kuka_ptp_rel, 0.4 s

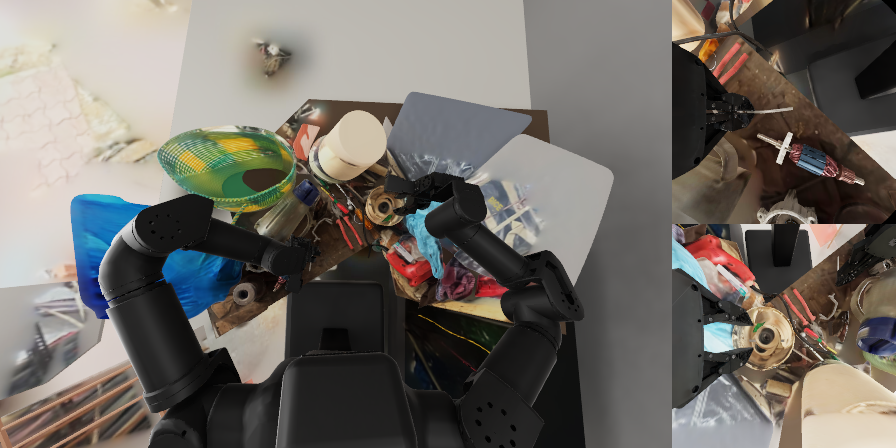R joints -56 -50 63 -108 5 56 77, 472 -194 152, 2 21 -98, 100 -9 0, 43. L joints 74 155 30 -125 -31 12 -37, 304 100 42, 15 -10 -98, 20 98 -7, 4. Camera 263 11 967, 15 1 -99, 5 -100 0

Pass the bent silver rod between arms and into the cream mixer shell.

R: GRIP(44.4)
L: PTP_REL {A1 1.89, A2 -3.12, A3 6.10, A4 0.28, A5 15.86, A6 6.01, A7 5.09}
L: GRIP(0.0)
